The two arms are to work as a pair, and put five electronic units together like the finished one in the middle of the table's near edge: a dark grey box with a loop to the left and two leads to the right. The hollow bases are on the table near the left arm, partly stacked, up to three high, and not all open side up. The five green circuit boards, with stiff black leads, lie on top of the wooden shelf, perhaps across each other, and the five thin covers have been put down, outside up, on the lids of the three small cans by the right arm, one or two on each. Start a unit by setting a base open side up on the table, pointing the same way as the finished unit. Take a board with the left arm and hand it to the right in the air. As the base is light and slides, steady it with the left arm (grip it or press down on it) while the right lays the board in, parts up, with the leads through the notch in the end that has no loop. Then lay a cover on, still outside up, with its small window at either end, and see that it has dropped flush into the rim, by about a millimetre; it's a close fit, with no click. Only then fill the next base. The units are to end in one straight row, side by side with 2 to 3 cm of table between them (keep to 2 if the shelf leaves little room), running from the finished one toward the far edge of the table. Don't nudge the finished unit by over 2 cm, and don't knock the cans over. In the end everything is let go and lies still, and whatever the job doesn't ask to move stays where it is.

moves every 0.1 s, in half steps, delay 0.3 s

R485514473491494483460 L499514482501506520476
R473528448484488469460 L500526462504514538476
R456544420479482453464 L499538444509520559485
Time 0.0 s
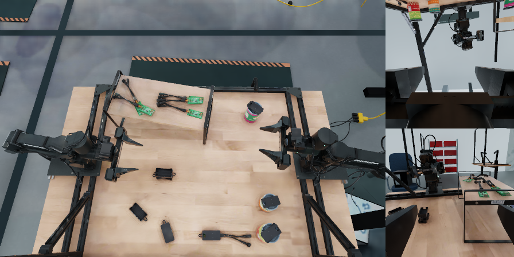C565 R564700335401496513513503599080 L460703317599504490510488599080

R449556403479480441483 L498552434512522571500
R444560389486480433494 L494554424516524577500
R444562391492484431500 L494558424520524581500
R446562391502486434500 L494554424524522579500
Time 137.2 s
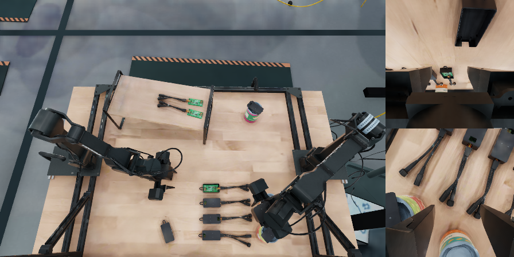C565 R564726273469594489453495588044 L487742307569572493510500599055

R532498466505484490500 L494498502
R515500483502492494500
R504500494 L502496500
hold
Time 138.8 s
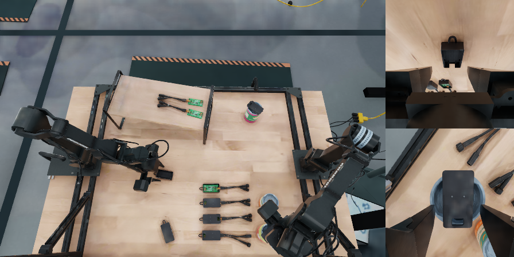C565 R577729260487599489437500578044 L474746314566574489517500599055

R500506502 L498508500500500502460
L500500500500500500460
L498502500500500500466
L498502500500500500466
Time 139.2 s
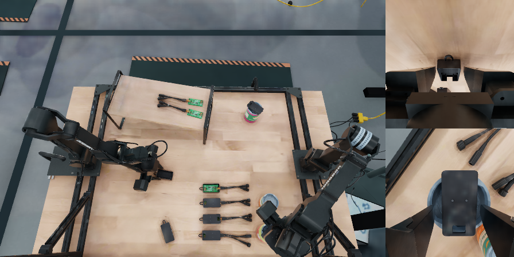C565 R576732260487599489437500578044 L473752315566574489517500599044

L498504502500500502466
hold
hold
hold
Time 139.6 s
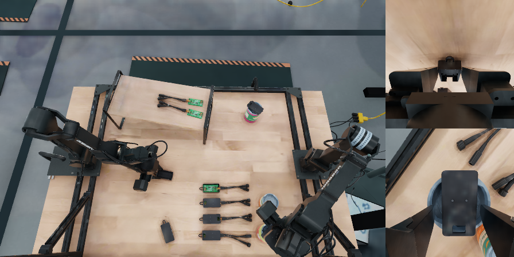C565 R576732260487599489437500578044 L473752315566574488517500598035

hold
hold
R500500500500500500460 L506474498
R500500500500500500460 L512448501500498500490
R498500500500502500467 L564458501500492500490
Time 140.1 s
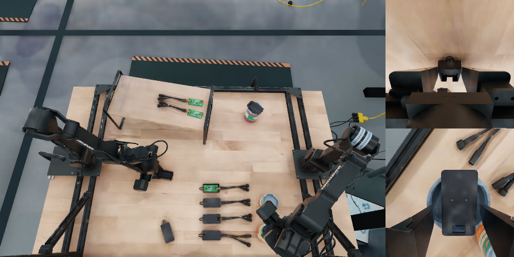C565 R577732260487599490437500578044 L473752315566575488517500598035

R500498500500500500467 L610478504500484498490
R500500500500500500467 L640488504500482496490
L640496504498482498490
L634498503498484498490
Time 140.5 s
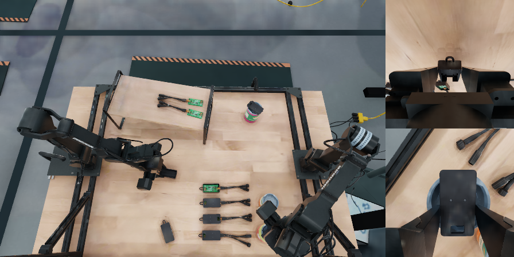C565 R577732260487599490437500578034 L481746315565575490514500599035

L626498501500484498490
L596500503500488500490
L568502502500492500490
L542514500
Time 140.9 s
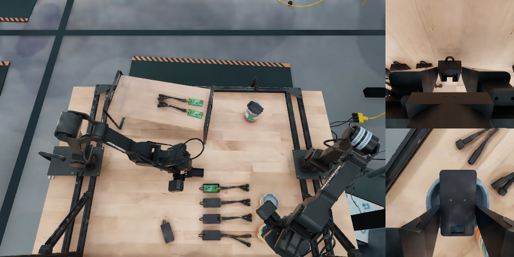C565 R576732260487599490437500578034 L508746316567574498502501600035

L532520500500496498490
L516528501
L506532500
L502520500
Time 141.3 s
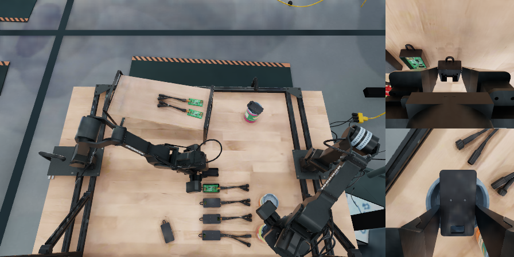C565 R576732260487599490437500578034 L520748317566575502497500600035

L500506500
L500500502500500502520
L500498498498500500520
L500500500500500500518
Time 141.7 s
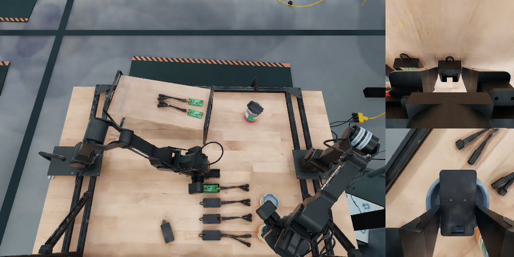C565 R576732260487599490437500578034 L522752317567574503496500600035

hold
hold
hold
hold
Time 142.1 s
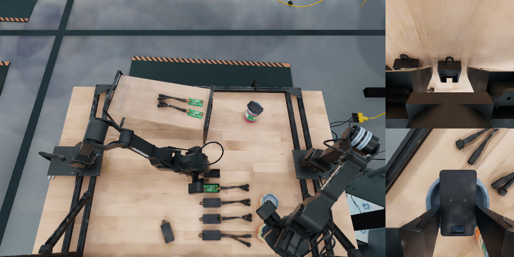C565 R576732260487599490437500578034 L522752317566575503496500600053

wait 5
R492478508500504500490 L488476499498498500500
R483458517500508500490 L476452501
R449478549500522502490 L467432512476472507500
R418512576500532502490 L465426522455446512500
R401532593500538500490 L472428531445430513500
R401532593500538500490 L476436531445428513500
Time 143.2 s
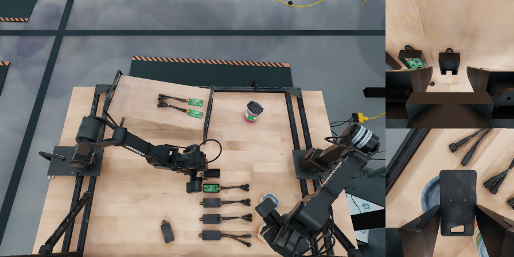C565 R575729261487599490439500579034 L520748317567575503495501600053

R403532595500540500490 L478440531447424513500
R401532595500540502490 L478442533451422511500
R403532591500538500490 L478446539453420512500
R405530589500538500490 L478450545453420512500
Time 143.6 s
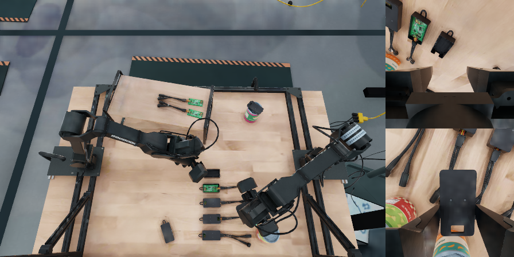C565 R555734281484599495464499593034 L513732323557582504448532579053

R424526572500530500490 L477454551453418512500
R439524557500524502490 L479458555455420512500
R462530530500512502490 L479462563457420512500
R479534513 L478466567457418512500
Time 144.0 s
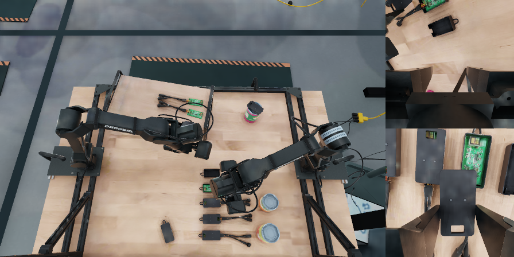C565 R538740296484599499487499599034 L510723330548588506416543533053

R494520502 L480468575459416512500
R498508502 L480474577459418512500
L480476579461418510500
L480478579463418512500
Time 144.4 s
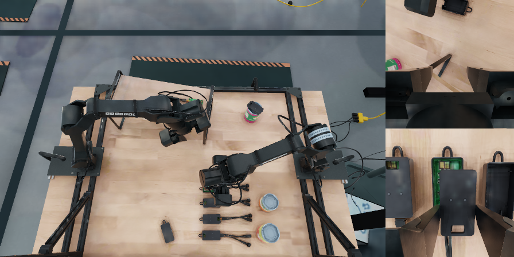C565 R530746303483599500497499600034 L505715342538593504412537470053

L484480567469428510500
L485480557474438509500
L490488542480454507500
L492490532486466503500
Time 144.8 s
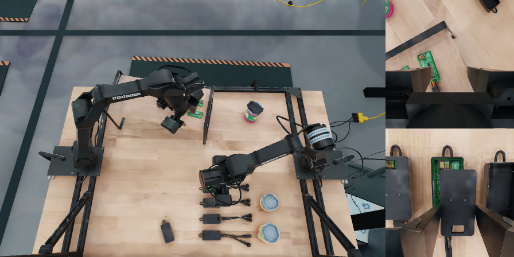C565 R530747303483599500497499600034 L502710358529596498443516419053

L495496516492482502500
L500498506498494500500
hold
hold
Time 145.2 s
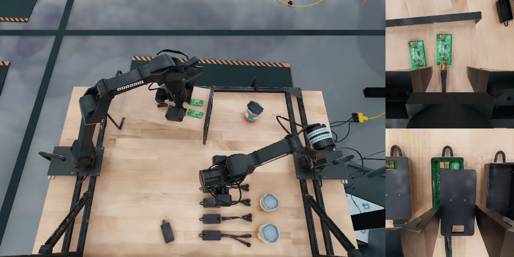C565 R530747303483599500497499600034 L499707367526596494476500403053

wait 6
R492504492 L516508501
R483508485 L534522502
R483508487498500498490 L536526504
R488506491 L528528504
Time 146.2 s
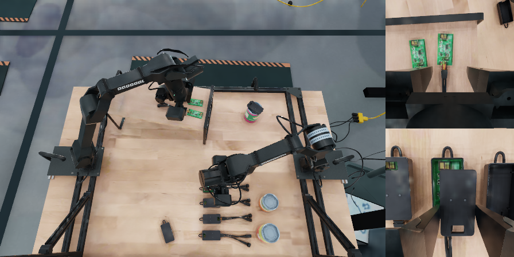C565 R529747303483599500497499600034 L500707368526596493477500403053

R496508496 L516528503
R498508498 L508526502
R500506500 L502526502
L502524500
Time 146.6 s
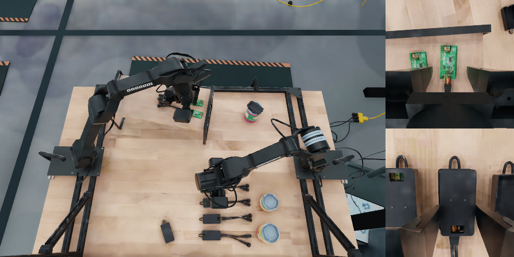C565 R527748301484599500497499600034 L506711368526596493477499403053

L500514500
L500504500
hold
hold
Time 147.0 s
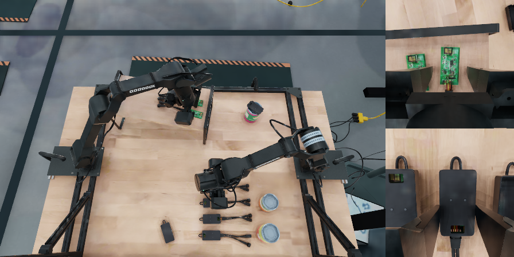C565 R526749301484599500497499600034 L507716368526596493477499403053

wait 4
L500504500
L500506500
L498510500
L500500500
L500500500
hold
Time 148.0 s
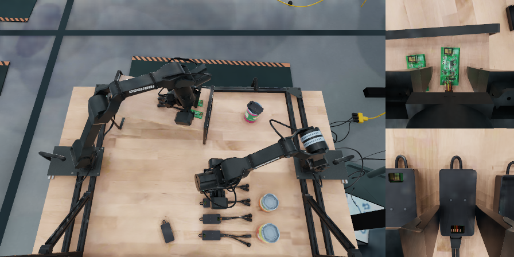C565 R527750301484599500497499600034 L507717368527596494477500403053

hold
hold
R500502498500500500514 L498504500500500500460
R500500500500502500511 L498504500500500500460
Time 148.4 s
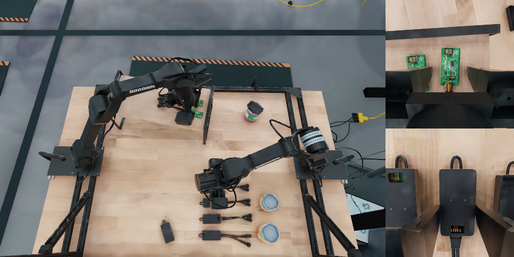C565 R527750301484599500497499600034 L507717368527596494477500403054

R500500500500500500510 L500502500500500500460
L500500500500500500472
L500502500500500500472
L500502500500500500472
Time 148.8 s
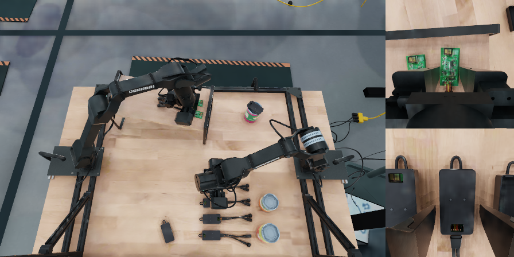C565 R526749301484599500497500600043 L507717368527596494477500403030

hold
hold
R496508498
R496516496500502500500
R496512498
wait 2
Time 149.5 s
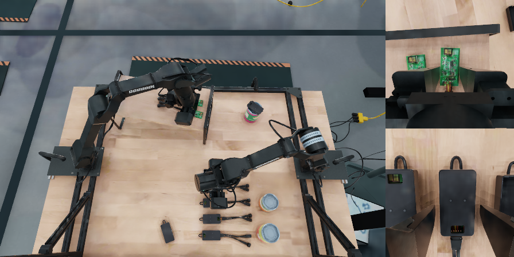C565 R526750301484599500497500600044 L507717368527596494477500403030

hold
R500500500500500500487
R500500502500500500487
R500500500500500500491
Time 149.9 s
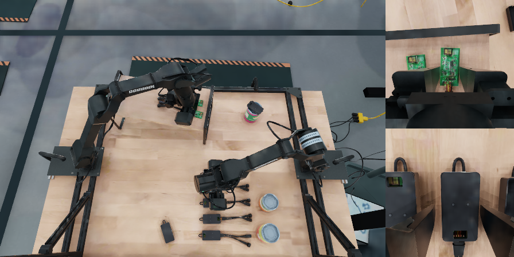C565 R526751300484599500498500600044 L507717368527596494477500403030

R500500498500500500495
R500500500500500500509
R500500500500500500509
R500500500500500500507
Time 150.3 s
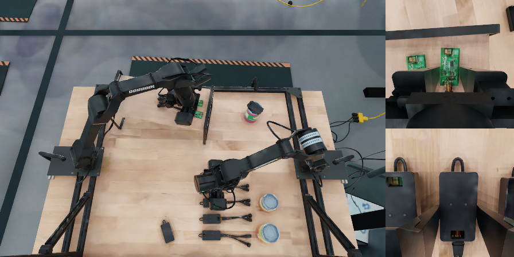C565 R526751300484599500498500600035 L507717368527596494477500403030

hold
hold
hold
hold
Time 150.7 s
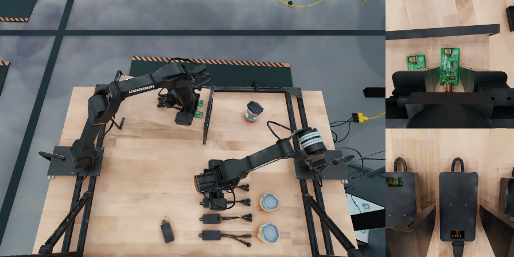C565 R526751300484599500498500600043 L507717368527596494477500403030

hold
R502476502500500502500 L498474496500504502490
R504452502500500504500 L498446492502508500490
R528428505498502530489 L494446468510542499490
R553420511499502554489 L489464443516574499490
R563432513499500560493 L488484429518592497490
R555442511499500556500 L486492429518594497490
R542458508500500542500 L486492429518594495490
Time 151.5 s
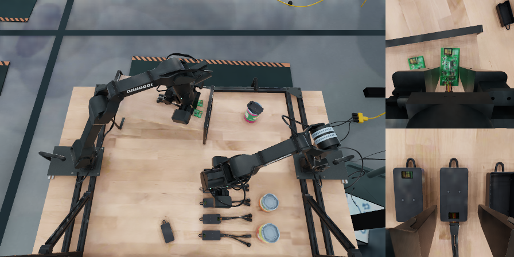C565 R530741301471596500498500600037 L506709364525596493460504408030

R532468506498500532500 L488492431518594495490
R516484505499500516500 L486494429518594495490
R504496502 L486494429516594495490
L486496429516594495490
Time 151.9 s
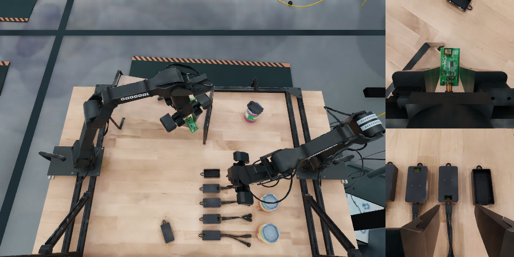C565 R539731303440580499497500600033 L503708350522597489413514453030

L488494429514594493490
L486504429512594495490
L486512429512594497490
R500496498 L486542429510594503490
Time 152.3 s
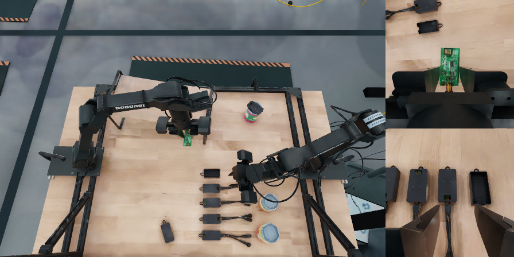C565 R541729304437577498498500600033 L501707338518597487402519509030

L488564433508590508490
L490602455505562522490
L495622478502532528490
L496622494502510530490
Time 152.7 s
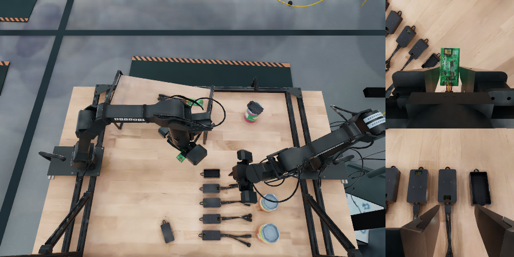C565 R540729304436577498498500600033 L498712322508598484435517574029

L498610498502504528490
L500578500501500518490
L502554500501500510490
L502540500500500506490
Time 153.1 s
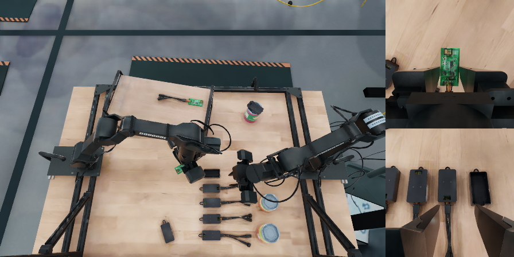C565 R541729304436577498498500600033 L496735317486598486451505587029

L502540500500500504490
L502536500
L502534500
L502518498
